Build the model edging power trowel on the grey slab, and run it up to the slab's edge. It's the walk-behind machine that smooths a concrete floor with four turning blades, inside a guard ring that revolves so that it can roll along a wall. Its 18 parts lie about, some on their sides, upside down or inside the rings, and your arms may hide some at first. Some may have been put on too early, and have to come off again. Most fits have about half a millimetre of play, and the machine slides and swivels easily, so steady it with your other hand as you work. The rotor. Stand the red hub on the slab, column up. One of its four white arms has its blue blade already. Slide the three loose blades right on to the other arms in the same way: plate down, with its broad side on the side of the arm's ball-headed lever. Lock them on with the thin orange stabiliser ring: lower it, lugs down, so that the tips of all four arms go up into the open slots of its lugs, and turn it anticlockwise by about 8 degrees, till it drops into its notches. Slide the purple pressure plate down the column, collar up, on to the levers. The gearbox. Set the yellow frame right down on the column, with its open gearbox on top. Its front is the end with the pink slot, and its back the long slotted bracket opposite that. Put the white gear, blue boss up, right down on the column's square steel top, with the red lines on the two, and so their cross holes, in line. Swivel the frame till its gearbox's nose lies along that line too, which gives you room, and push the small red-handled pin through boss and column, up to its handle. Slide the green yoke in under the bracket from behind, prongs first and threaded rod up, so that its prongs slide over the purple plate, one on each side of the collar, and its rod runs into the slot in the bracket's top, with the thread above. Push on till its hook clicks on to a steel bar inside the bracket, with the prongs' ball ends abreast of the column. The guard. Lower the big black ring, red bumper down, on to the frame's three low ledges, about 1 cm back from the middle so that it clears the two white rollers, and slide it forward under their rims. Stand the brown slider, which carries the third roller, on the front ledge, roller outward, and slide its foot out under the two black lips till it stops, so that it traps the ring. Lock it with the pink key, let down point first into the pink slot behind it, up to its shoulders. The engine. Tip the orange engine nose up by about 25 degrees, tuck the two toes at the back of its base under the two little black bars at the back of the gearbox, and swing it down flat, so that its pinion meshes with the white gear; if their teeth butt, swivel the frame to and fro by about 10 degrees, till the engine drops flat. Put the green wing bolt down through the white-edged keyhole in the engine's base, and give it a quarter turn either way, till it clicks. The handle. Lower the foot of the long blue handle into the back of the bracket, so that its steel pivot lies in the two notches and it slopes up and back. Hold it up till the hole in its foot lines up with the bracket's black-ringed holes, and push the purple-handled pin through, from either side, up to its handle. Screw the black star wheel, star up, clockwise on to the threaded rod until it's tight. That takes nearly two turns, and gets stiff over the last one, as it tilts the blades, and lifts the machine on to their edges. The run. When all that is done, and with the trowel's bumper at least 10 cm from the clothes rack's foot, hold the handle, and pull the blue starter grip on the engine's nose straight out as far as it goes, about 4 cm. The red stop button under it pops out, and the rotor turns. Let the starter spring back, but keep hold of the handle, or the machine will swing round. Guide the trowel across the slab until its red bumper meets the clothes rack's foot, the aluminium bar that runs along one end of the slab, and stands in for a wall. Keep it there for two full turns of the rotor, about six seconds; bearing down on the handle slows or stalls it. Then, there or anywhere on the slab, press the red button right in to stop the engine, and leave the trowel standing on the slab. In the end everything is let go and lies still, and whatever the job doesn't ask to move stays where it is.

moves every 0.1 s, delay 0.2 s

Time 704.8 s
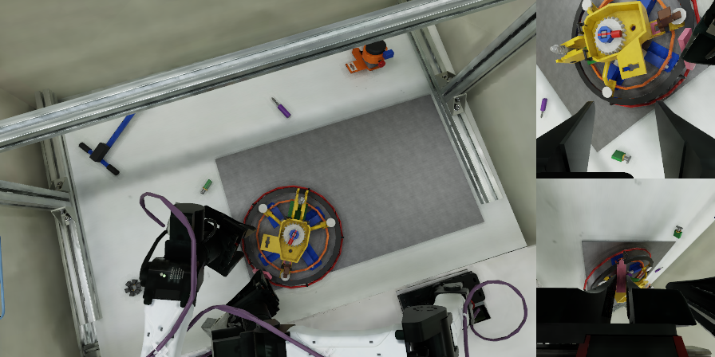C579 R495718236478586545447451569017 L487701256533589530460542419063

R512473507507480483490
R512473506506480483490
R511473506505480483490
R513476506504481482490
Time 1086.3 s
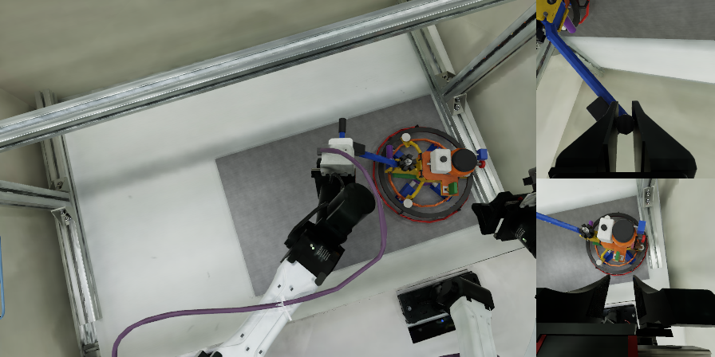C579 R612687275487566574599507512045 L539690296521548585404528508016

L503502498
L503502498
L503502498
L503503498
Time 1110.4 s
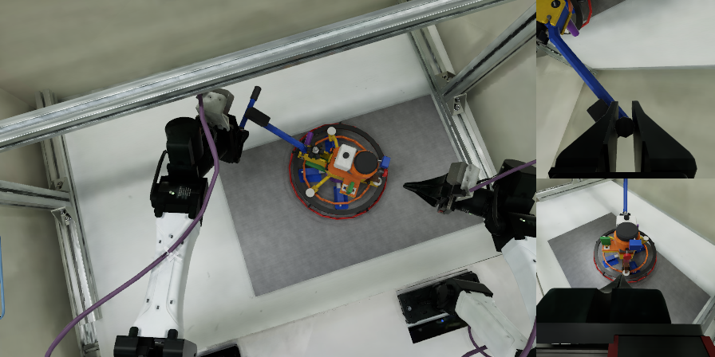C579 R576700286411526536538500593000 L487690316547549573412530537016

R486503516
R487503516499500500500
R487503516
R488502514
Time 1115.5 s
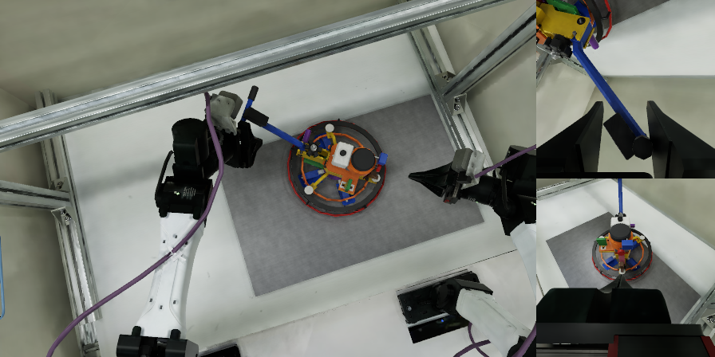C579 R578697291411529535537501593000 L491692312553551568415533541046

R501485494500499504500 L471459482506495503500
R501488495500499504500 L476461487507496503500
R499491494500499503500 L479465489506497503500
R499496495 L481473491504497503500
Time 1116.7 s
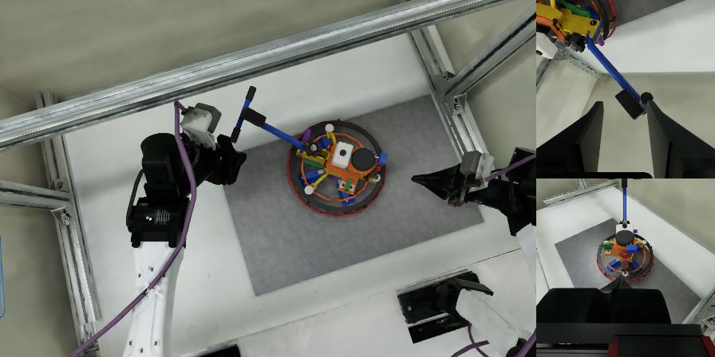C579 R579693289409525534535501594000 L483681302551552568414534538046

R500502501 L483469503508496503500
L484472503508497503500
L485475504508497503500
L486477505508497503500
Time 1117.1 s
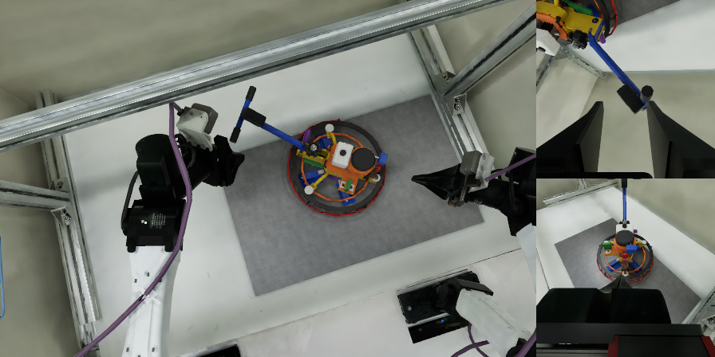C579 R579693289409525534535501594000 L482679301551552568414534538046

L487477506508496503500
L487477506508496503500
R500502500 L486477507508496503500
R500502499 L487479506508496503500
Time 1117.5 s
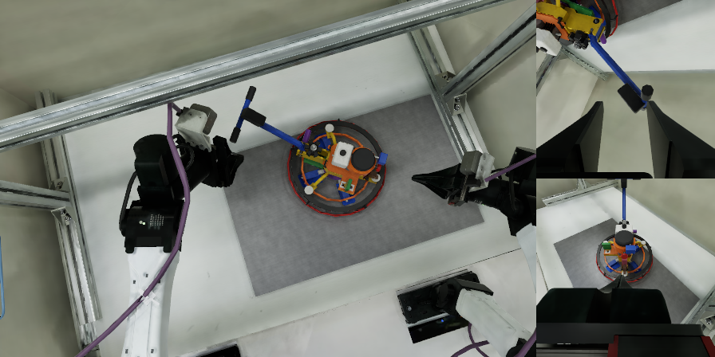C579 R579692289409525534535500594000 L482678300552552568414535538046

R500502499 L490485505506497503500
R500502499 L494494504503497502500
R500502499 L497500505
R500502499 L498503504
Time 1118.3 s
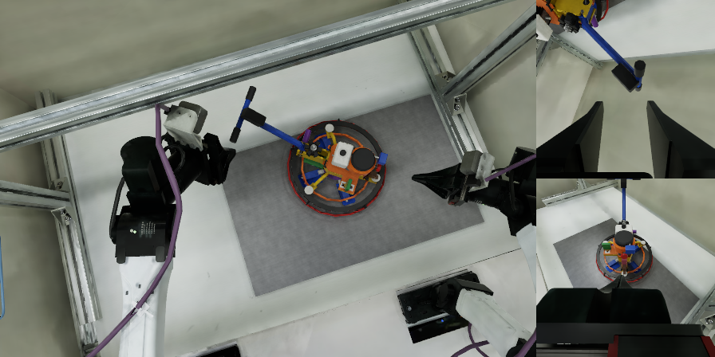C579 R579692289410525534536500593000 L478672302548548574412529538046

L501504501
L501505501
L501505500
L501504500
L501504500
L501504500
L501504500
L501504500
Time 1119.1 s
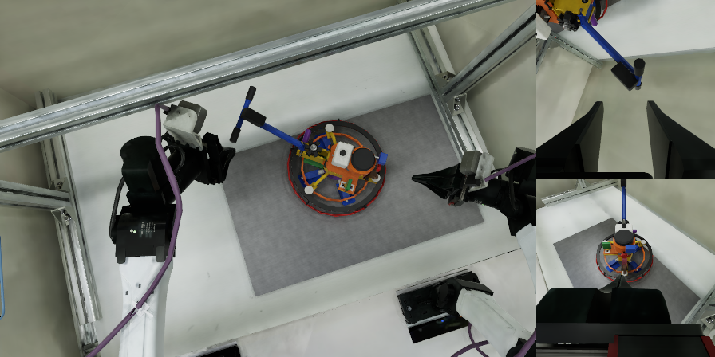C579 R579693289410526534536501593000 L478672302547548574412529538046

L501504500
L501502500
hold
hold
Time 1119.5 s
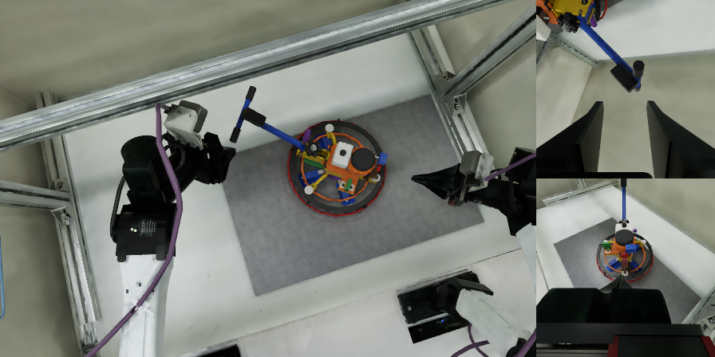C579 R579693289410526534536501593000 L478672302547548574412529538046

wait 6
R496495507495500500500 L502508503
R493490514491500500500 L503514506500499500500
R487484526484500499500 L505525512500497500500
R483475535482500499500 L506535516500495500500
R479477540479501498500 L509538521500494500500
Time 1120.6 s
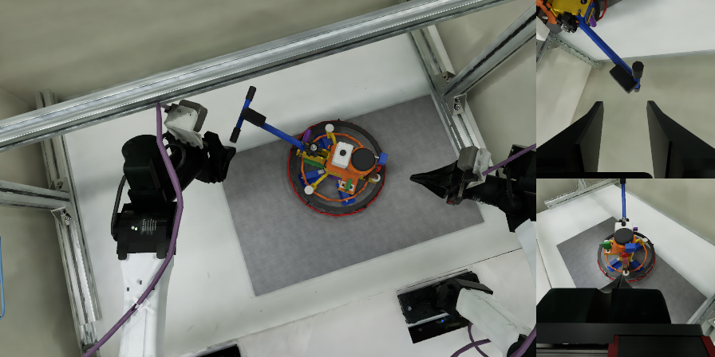C579 R578693290409528532536508593000 L478674303547548574412530537046

R478483539476503498500 L511535524501495500500
R483489527480504498500 L507521521503496501500
R481494526481505498500 L506514520504496501500
R479496527481505498500 L506511519504497501500
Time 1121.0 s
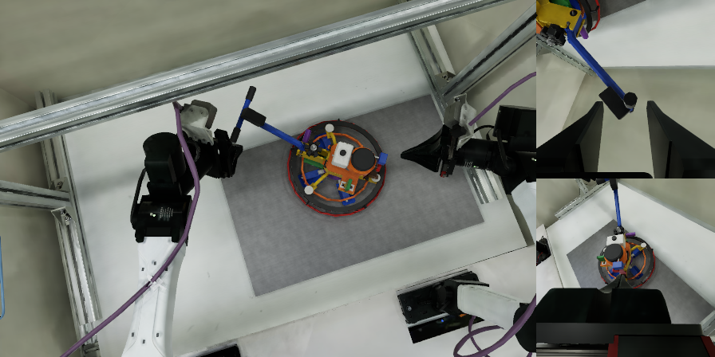C579 R571689303409535524534525591000 L481685307545550574411531534046

R479494527484504498500 L506509516503497501500
R475499530484504497500 L506510513
R474503528483505497500 L505506511
R474502527485505497500 L504500510503499501500
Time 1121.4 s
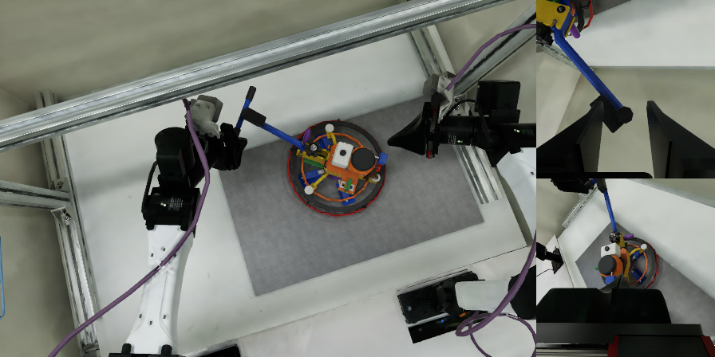C579 R565690310411541519537542583000 L483690312544549575411531532046

R470507527485505497500 L503496508503499501500
R469510526486506496500 L502494507503499501500
R468510526486506496500 L502492506504499501500
R466513526487506496500 L502491505504499501500
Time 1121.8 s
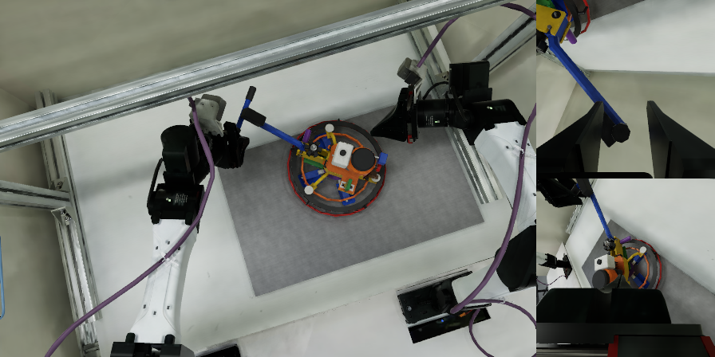C579 R557695317413547514540554573000 L483693313544550575410531531046

R466515525488506497500 L502492505503499501500
R466517524489507497500 L502493504503499501500
R475508519494505498500 L501493504
R475507520496505498500 L500495503502500500460
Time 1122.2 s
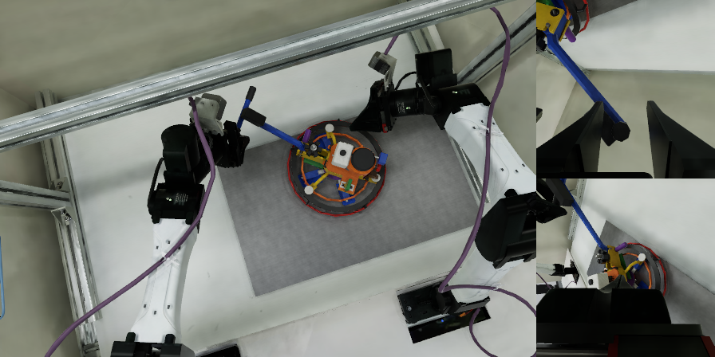C579 R547703322415553508546564561000 L483692314543550575410531531046

R476505520498505499500 L499496502501500500460
R474506521498505499500 L499497501501500500466
R475508518498504499500 L499498501501500500486
R480503516500503499500 L499498501501500500486
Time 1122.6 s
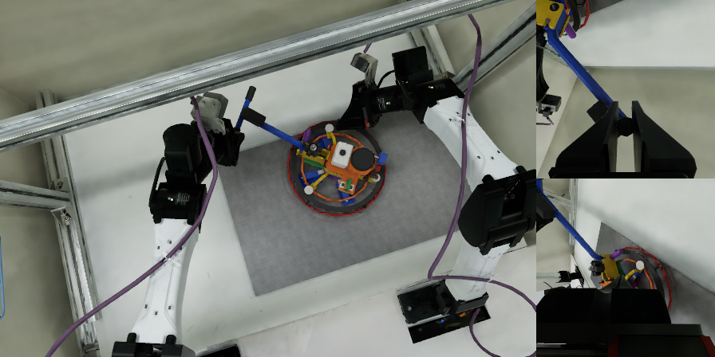C579 R541710325417556505550569552000 L484691315543549576410530532015

R483499516502503500500 L499498501501500500486
R486496516504503500500 L499498501
R486495515504503501500
R486496515504502501500
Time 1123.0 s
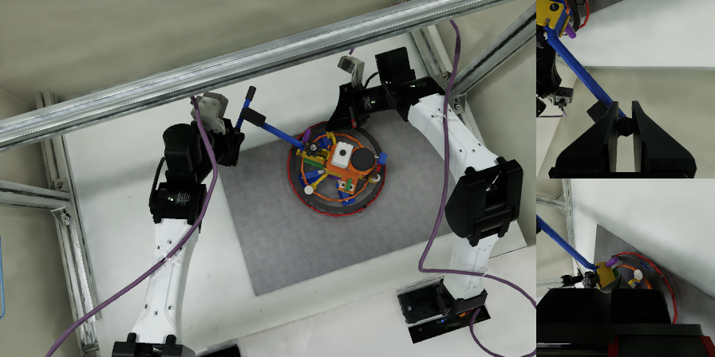C579 R536715326419559503553571546000 L484691315543549576410530532015

R486497514504502501500
R486496515505501501500
R486496514505501501500
R487494514505501501500
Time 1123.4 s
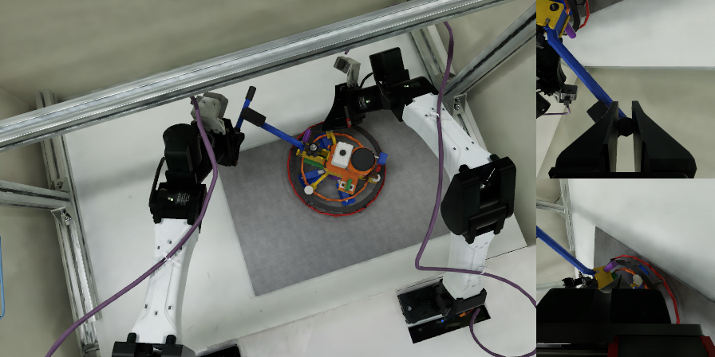C579 R534717327420560503555572543000 L484691315543549576410530532015

R489492513506501502500
R491490512506501502500
R493489512507500502500
R493489512507500502500
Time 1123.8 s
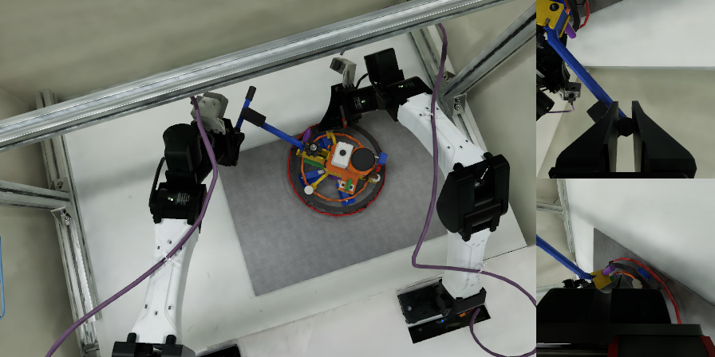C579 R532719328420560502556572541000 L484691315543549576410530532015

R493489511506500502500
R494490511506500502500
R495493507504500501500
R498498504
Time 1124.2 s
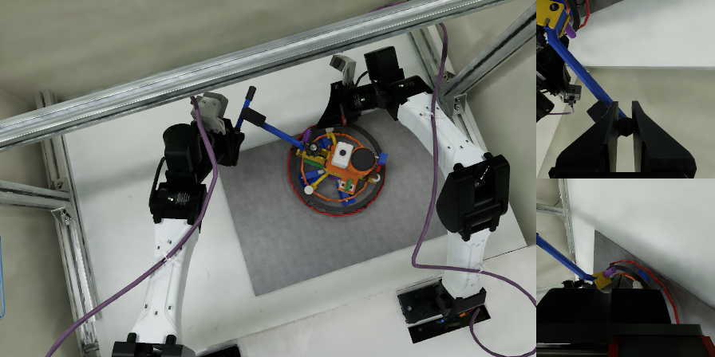C579 R531717329420560504555571543000 L484691315543549576410530532015

R500501501
hold
hold
hold
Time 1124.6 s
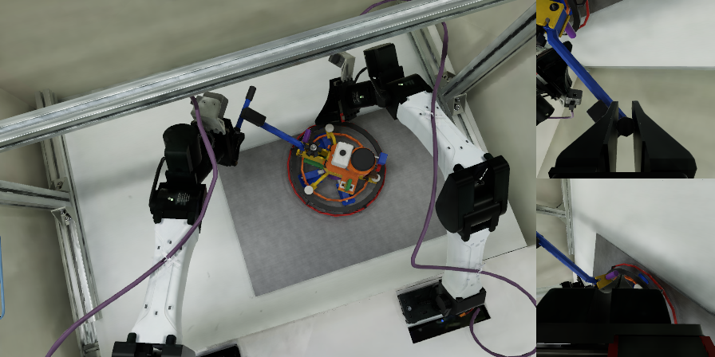C579 R530716331419559506555570546000 L484691315543548576410530532016

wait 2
R497501499
R494503499
R489505498
R486507498
R488506498
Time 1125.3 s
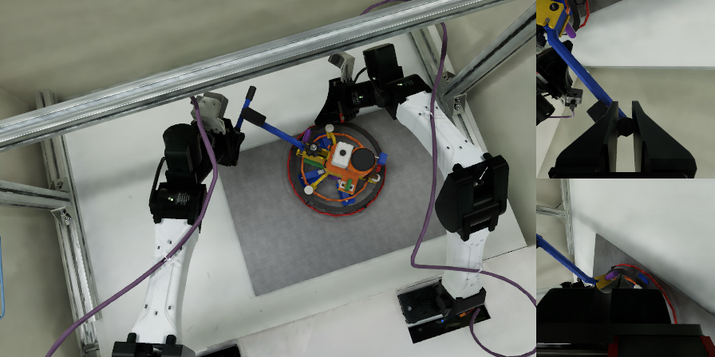C579 R530717331420559506555570545000 L484691315543548576410530532016

R490505497
R493504497
R496504497
R497504494
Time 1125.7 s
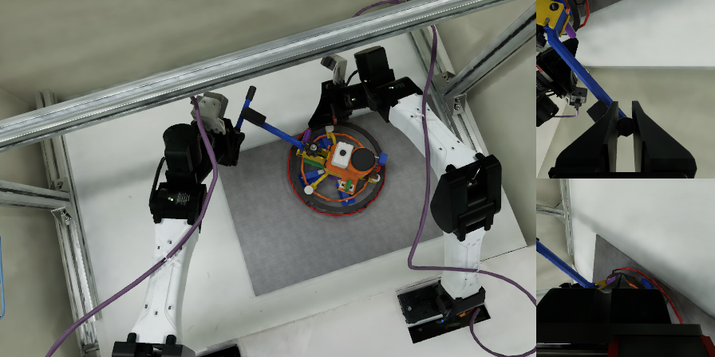C579 R526718330419559506555570546000 L484691315543548576410530532016

R498505491
R499505489
R499503488
R499498490
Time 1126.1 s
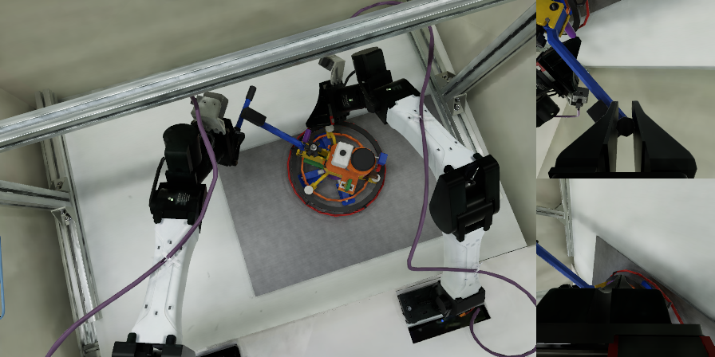C579 R525719330419559506555570545000 L484691315543548576410530532016

R499494491
R499491492
R499489493
R500487495
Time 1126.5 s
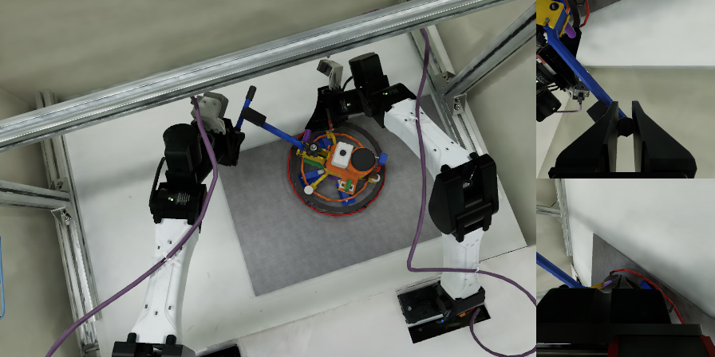C579 R524722328420560505556571544000 L484691315543548576410529532016

R500487495
R500487494
R500488495
R499488496
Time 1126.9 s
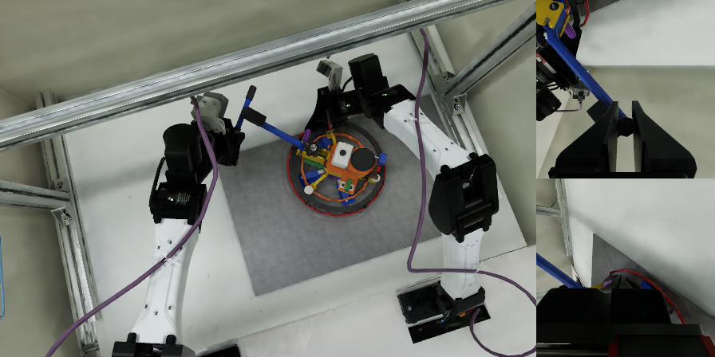C579 R524722328420560505556571543000 L484691315543548576410529532016

R497489498502498502500
R497491498501498503500
R497493497501498503500
R497493497500498503500
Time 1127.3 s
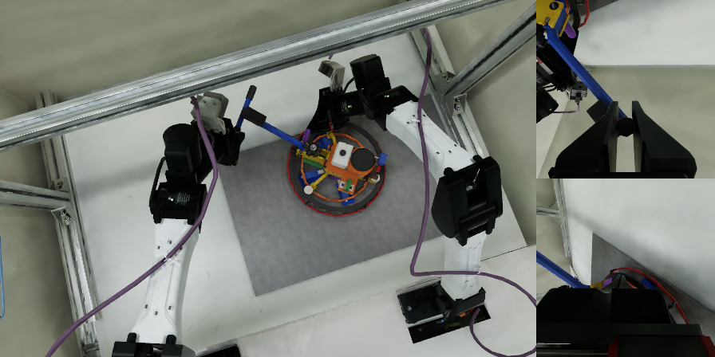C579 R525721327421561507557569544000 L484691315543548577410529532016

R497493497500498502500
R496494498500498502500
R497494498
R497494498
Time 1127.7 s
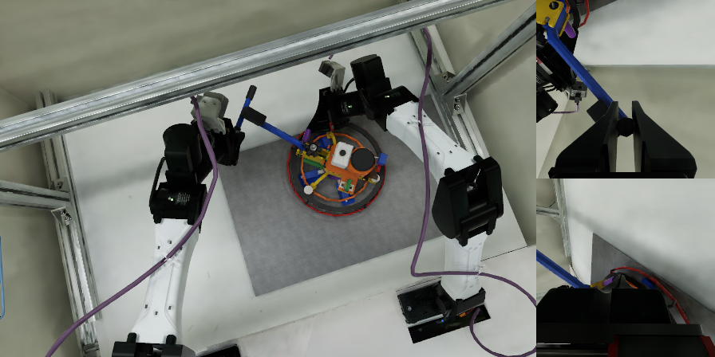C579 R525721327421561507557569544000 L484691315543548577410529532016

R497494498
R497494498
R497495498
R497495498
R497495498
R497495498
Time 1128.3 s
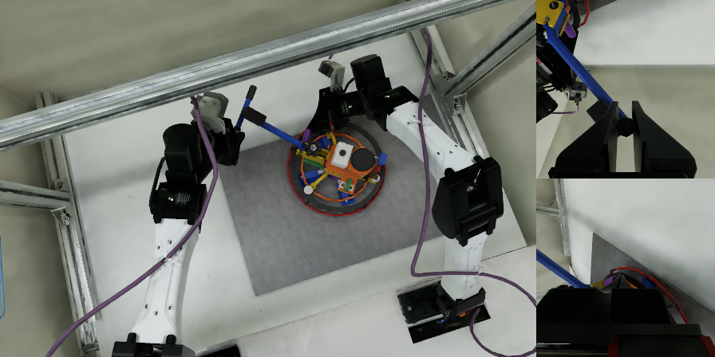C579 R525721327421561507557569545000 L484691315543548577410529532016

R497495499
R497495499
R497496499
R497497499 L500502499
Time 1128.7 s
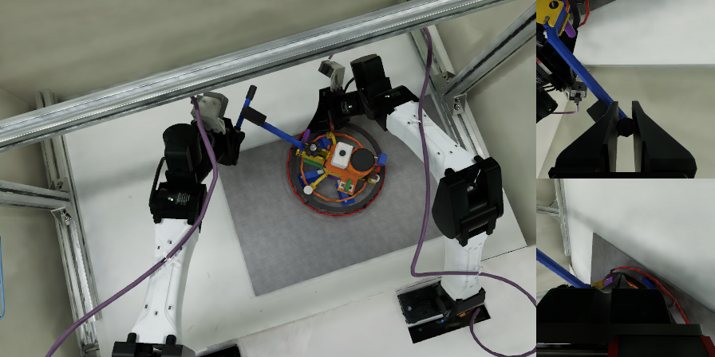C579 R525721327421561507557569545000 L484691315543548577410529532016

R497497499 L500502499
R498497499 L500502499
R499497502 L500502499
R500497505 L500502499
R502497509 L500502498
R505499512 L501503498
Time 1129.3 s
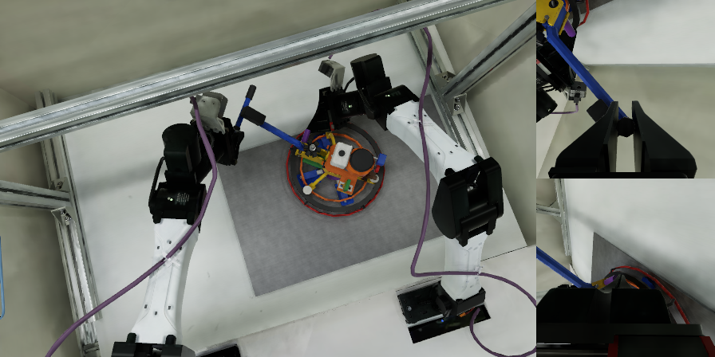C579 R525720327421561506557569545000 L484690315543547577410529532016

R510499513 L503504497
R520511515498503496500 L503504497
R535524516496507490500 L503504497
R542527518496509487500 L503503497
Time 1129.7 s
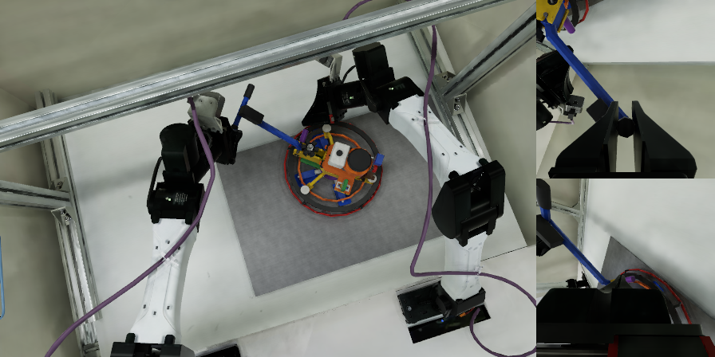C579 R521708328414550502544574551000 L483690316542547578410529532016

R547527521497510486500 L503503497498501500532
R547526523498510486500 L503503497498500500532
R541530521499509486500 L503503497498500500529
R533535517499509486500 L499503497
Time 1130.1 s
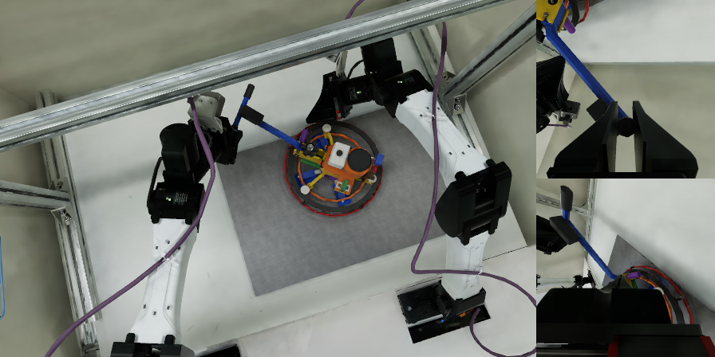C579 R524703328412548500542576549000 L483690316542547577410529532031

R529540515499508485500 L494501496
R527541516499508485500 L491499494
R527541516499508485500 L487493488
R526540517500509486500 L484487482
